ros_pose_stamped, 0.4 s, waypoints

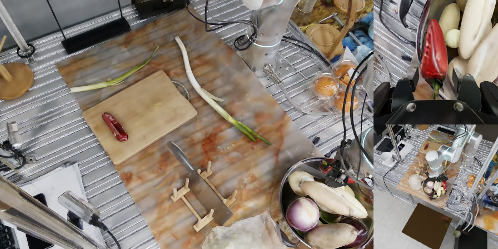R 106 492 165, -22 -13 -97, 83 50 -26, 55. Camera 623 546 990, -24 -39 -89, -88 48 2
pose: {position: {x: 0.1064, y: 0.4917, z: 0.1648}, orientation: {x: -0.487, y: -0.864, z: 0.112, w: 0.067}}
gripper: {position: 0.0545}

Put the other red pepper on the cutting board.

pose: {position: {x: 0.1001, y: 0.4867, z: 0.1403}, orientation: {x: -0.485, y: -0.864, z: 0.115, w: 0.066}}
gripper: {position: 0.0551}
